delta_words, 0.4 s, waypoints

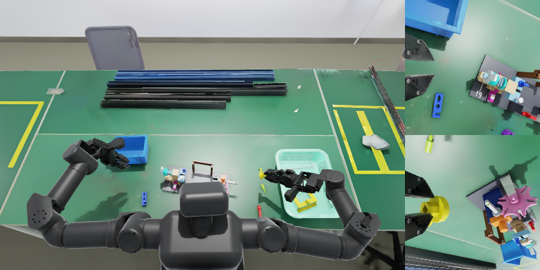R 332 1200 519, -67 61 42, -39 -77 50, 24. L -404 1151 556, 41 91 9, 24 -1 -97, 22. Camera 1384, 0 84 54, 100 1 0

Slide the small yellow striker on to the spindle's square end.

R left 83 down 69 near 32 tipnear 11 cw 13 tipleft 25 close 24 L right 0 open 1
